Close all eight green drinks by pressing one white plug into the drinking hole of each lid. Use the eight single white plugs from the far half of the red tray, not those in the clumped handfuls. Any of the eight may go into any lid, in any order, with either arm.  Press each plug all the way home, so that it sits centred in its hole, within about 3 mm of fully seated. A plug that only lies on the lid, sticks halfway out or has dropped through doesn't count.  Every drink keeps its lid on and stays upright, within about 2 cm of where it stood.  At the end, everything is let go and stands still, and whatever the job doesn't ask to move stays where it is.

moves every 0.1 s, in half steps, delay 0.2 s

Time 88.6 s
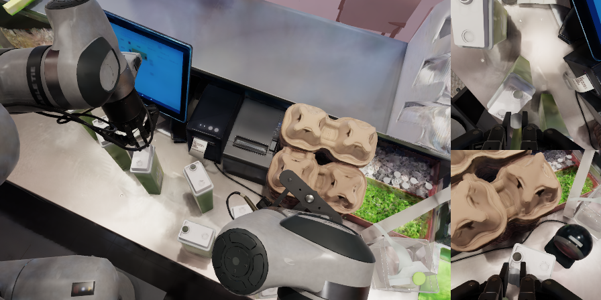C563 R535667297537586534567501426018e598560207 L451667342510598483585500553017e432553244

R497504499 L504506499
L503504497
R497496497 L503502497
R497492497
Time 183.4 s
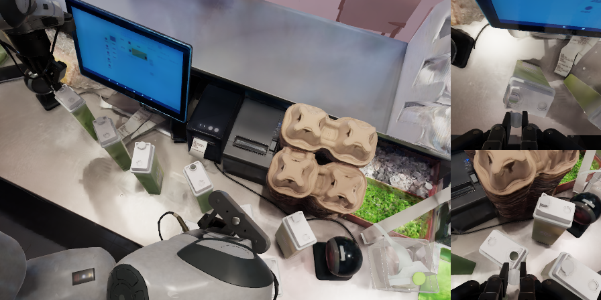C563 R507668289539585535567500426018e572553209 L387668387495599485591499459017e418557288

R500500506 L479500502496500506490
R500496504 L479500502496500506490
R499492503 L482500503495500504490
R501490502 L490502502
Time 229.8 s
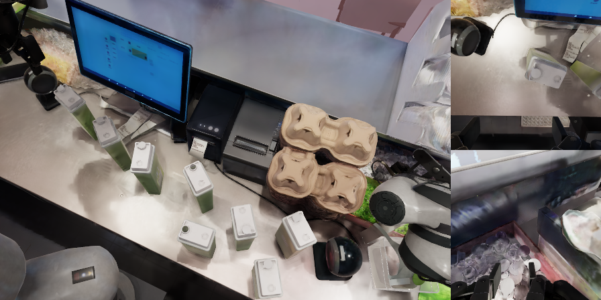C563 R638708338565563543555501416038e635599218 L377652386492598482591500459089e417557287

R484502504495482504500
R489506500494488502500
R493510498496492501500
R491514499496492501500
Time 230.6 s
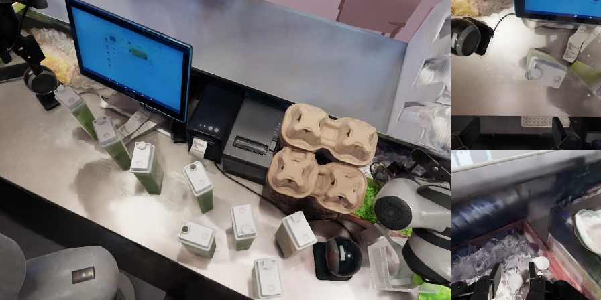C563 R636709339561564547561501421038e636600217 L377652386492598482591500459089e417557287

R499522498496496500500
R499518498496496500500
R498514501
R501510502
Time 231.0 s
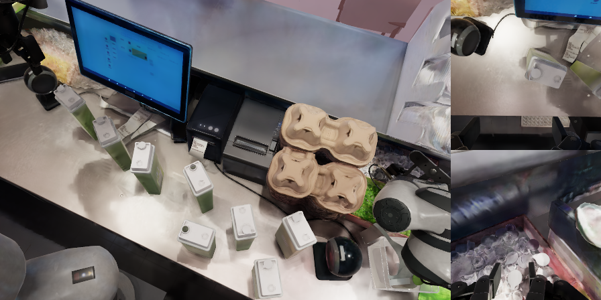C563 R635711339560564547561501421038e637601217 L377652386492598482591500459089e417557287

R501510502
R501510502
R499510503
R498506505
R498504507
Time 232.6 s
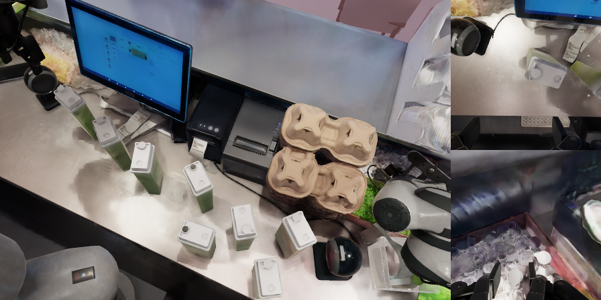C563 R635712339559565548563500422038e637601218 L377652386492598482591500459089e417557287

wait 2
R501500497500500500462
R501500497500500500462
R500500496501500502465
R500502496501502502474
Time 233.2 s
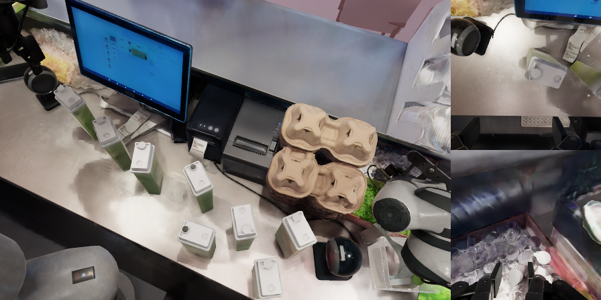C563 R635712339559565548563500422026e636601218 L377652386492598482591500459089e417557287

R502502495500502500483
R502502495500502500484
R502502495500502500484
R502502495
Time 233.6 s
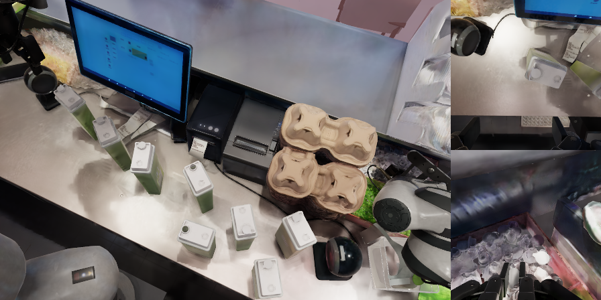C563 R635712339559565548563500423017e636601218 L377652386492598482591500459089e417557287

R502502495
R502502495
R502498495
R502494495
R499492496499500503490
R495490498497498503490
R489490500496494506490
R482488503494488507490
R478490504493486509490
R472492507493484509490
R472494507494488507490
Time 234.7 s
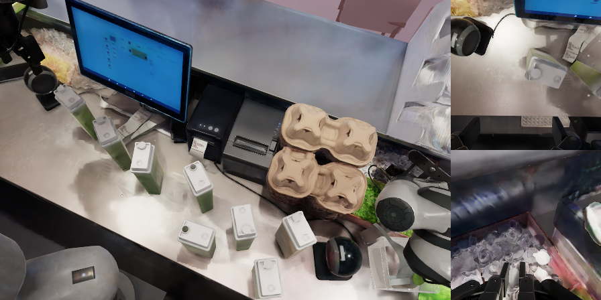C563 R635712339557567548565499424017e636600217 L377652386492598482591500459089e417557287

R474496506496492506490
R474498506498494505490
R474498506498494505490
R474498506500494504490
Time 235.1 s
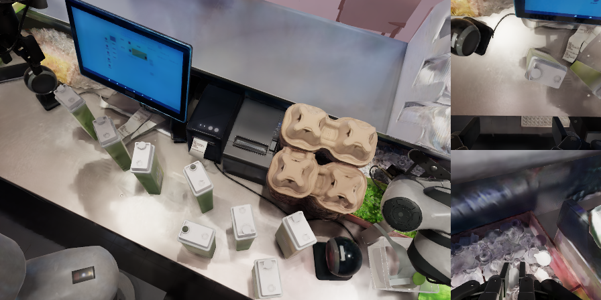C563 R635712340555568549567499426017e636599217 L377652386492598482591500459089e417557287

R476498505500494504490
R476498505500494504490
R476498505500494504490
R476498505500494504525
R476498505500494504525
R476498505500494504525
R480498504500496504516
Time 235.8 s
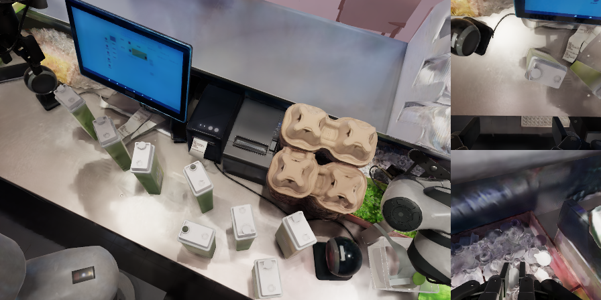C563 R634712340554568549568499427025e636599217 L377652386492598482591500459089e417557287

R486498503499498503508
R493496503
R494496502
R498496501
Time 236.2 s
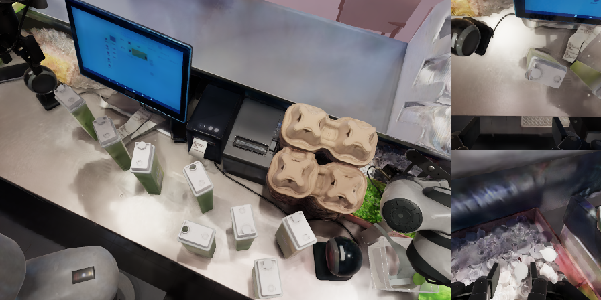C563 R632712340552569550569500428042e636600217 L377652386492598482591500459089e417557287

R503496501
R506496500
R508496499
R508496499
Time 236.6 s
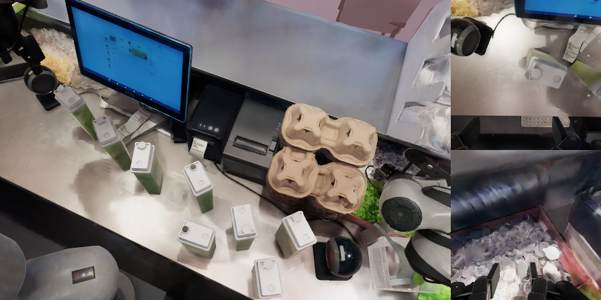C563 R630712340551570550570500428042e637600216 L377652386492598482591500459089e417557287

R506496500
R504496500
R504496500
hold
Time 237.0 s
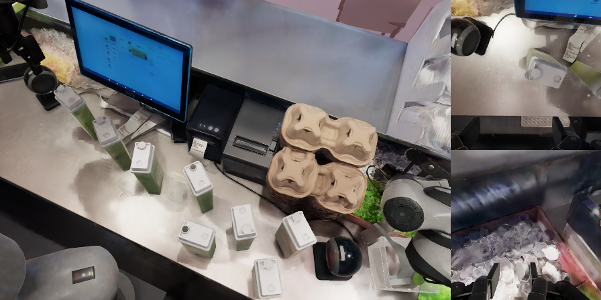C563 R631712340551570550569501428042e637601216 L377652386492598482591500459089e417557287

hold
hold
hold
hold
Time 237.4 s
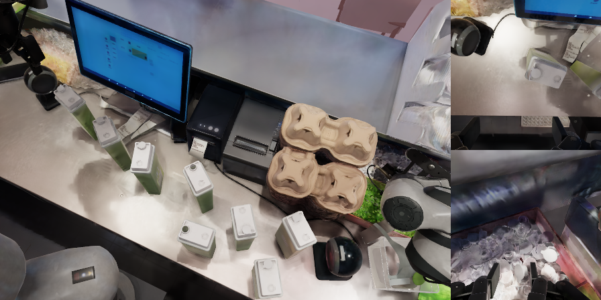C563 R632712340552570550569500428042e637601216 L377652386492598482591500459089e417557287

R499498503501496497509
R500496506501492497509
R502496510503486497507
R504498516505482496500
R504498516507482497500
R503502514506482500500
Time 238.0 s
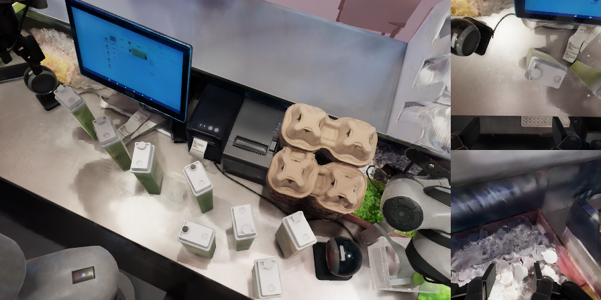C563 R632711341552568551571498430051e637601215 L377652386492598482591500459089e417557287

R499506509505486502500
R495508509503486503500
R488508509503486503500
R487508510503486503500
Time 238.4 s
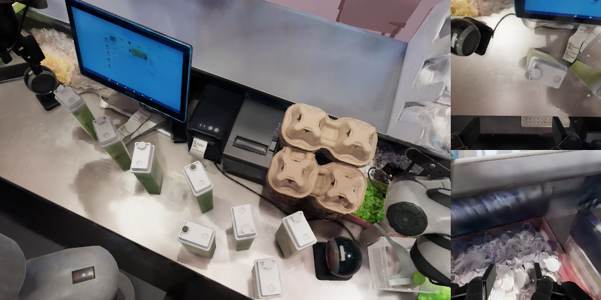C563 R632710342550567555575498433051e637601214 L377652386492598482591500459089e417557287

R485510510501484504500
R482510509501484504500
R482510509501484504500
R482510509503484503500
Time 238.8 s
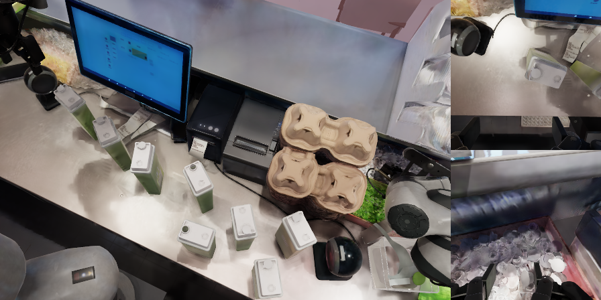C563 R630710343548567557577498437051e638601214 L377652386492598482591500459089e417557287

R482510509503484503500
R481510507503482503500
R483510507501484504500
R485510506501484504500
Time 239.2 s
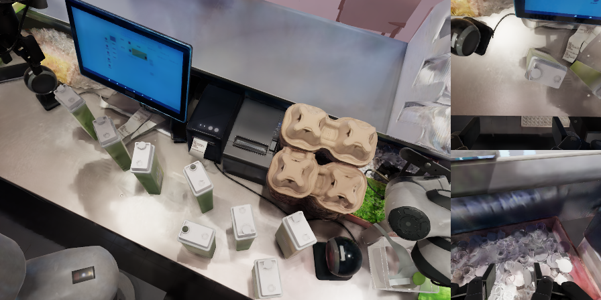C563 R628710344545567559580498441051e638601214 L377652386492598482591500459089e417557287

R489510504501488504500
R491510504501490504500
R494510502501490504500
R494510502501492504500
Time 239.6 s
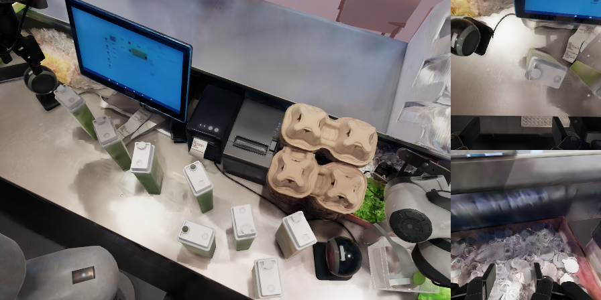C563 R626710344543567561583498444051e638602214 L377652386492598482591500459089e417557287

R497510503503492503500
R497510503503494503500
R501508502501494504500
R501506502
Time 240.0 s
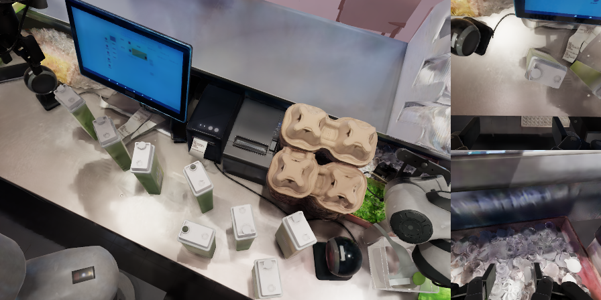C563 R625711344541567562584498446051e638602214 L377652386492598482591500459089e417557287

R501502504
R500498504
R499498503
hold
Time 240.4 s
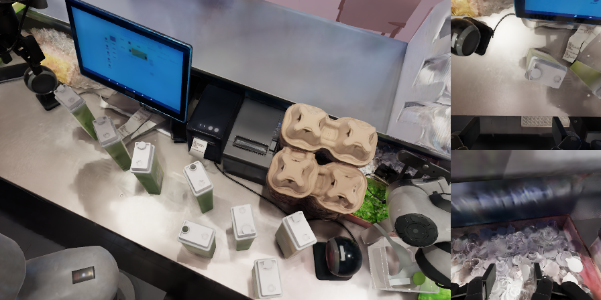C563 R626711344539567563585500447051e638602213 L377652386492598482591500459089e417557287

hold
R503498501
R507498497
R507496497
R507496497
R507490497502500499500
R506482498
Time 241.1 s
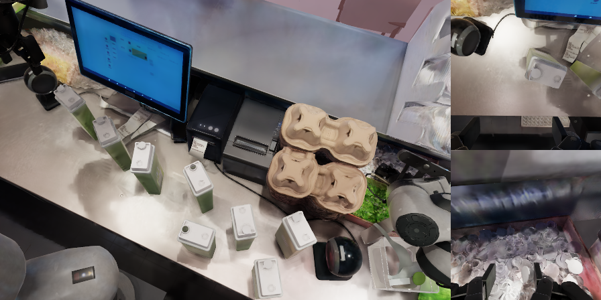C563 R626711345539567563585500447051e638602213 L377652386492598482591500459089e417557287

R504476500503498497500
R503468501
R497466503503496497500
R494468502503494497500
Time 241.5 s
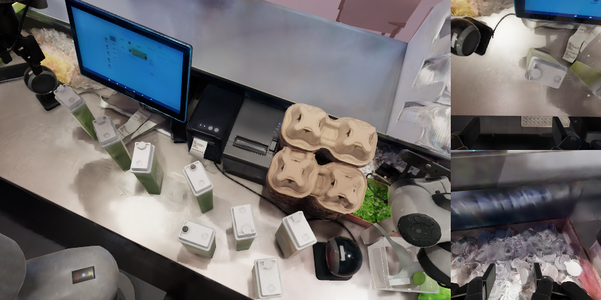C563 R627710345539566564585501447051e638602213 L377652386492598482591500459089e417557287

R486476503502494495500
R481482505
R477486507
R471490507
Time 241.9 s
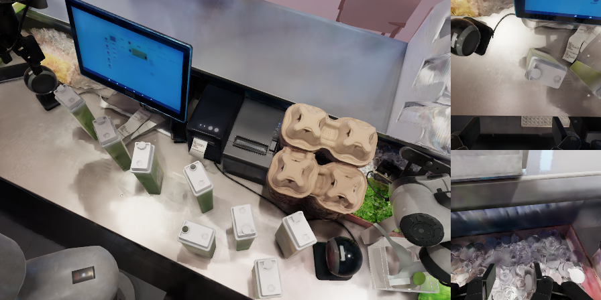C563 R626707347538565566586501449051e638602213 L377652386492598482591500459089e417557287

R476496505
R484502502
R493506498
R499512496
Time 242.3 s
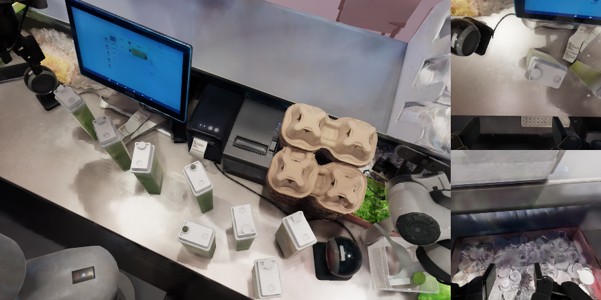C563 R622707348536565567587502451051e638602214 L377652386492598482591500459089e417557287

R502512495
R502514495
R504510494499504496500
R507508495499506496500
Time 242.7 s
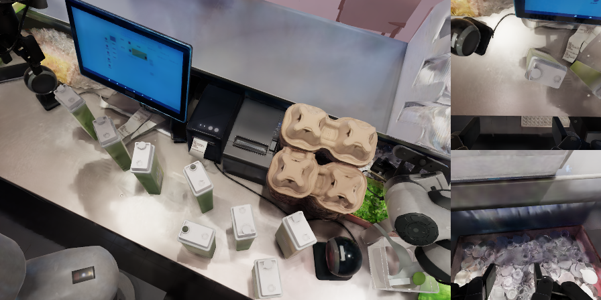C563 R622708348536565567587501452051e638602214 L377652386492598482591500459089e417557287

R510504494499506496500
R512502493499506496500
R515502494499504496500
R516500492499504496500
R518500491
R517500489
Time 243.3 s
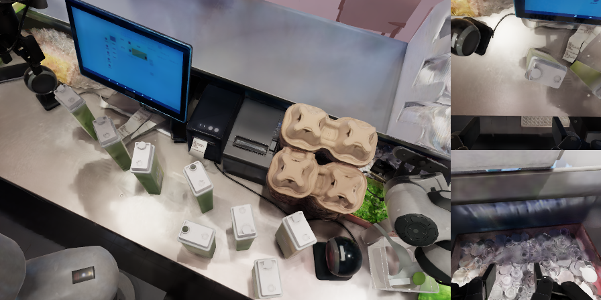C563 R622709348536565567587501451051e638603214 L377652386492598482591500459089e417557287

R519498488
R517498489e495484498
R515494490e492482497
R512490491
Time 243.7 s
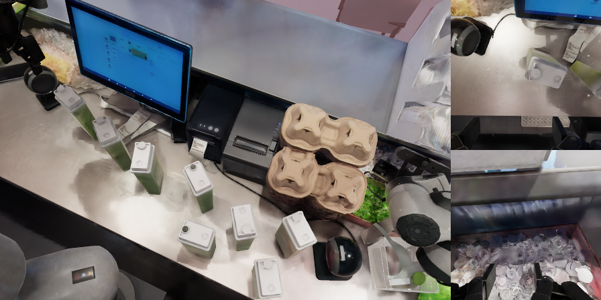C563 R624709347537565566587501450051e638603213 L377652386492598482591500459089e417557287

R512486491
R512482491
R523484482499508496500
R535484475499514496500
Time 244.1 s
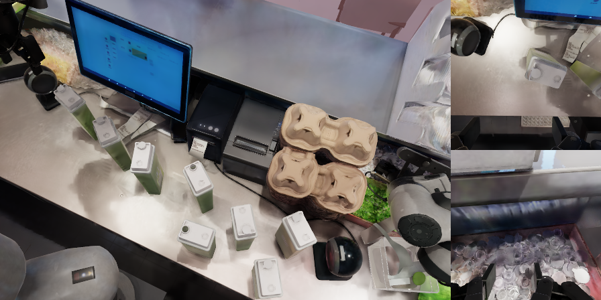C563 R625708347537565566587502450051e639603212 L377652386492598482591500459089e417557287

R542490471499520496487
R545494467499524496487
R536494471499522496489
R524494473497520497500
